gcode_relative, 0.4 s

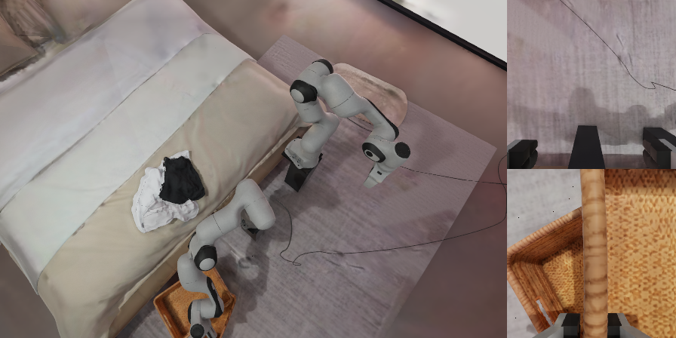R 169 -867 237, -1 0 -100, -98 18 1, 17. L 333 256 764, 0 -2 -100, 4 -100 2, 78. Camera 184 -469 2010, -24 26 -94, 74 67 0

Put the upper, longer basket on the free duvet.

T1 G91 G1 X0.6 Y-2.5 Z6.3 A0.6 B2.6 C-0.2 S0.0
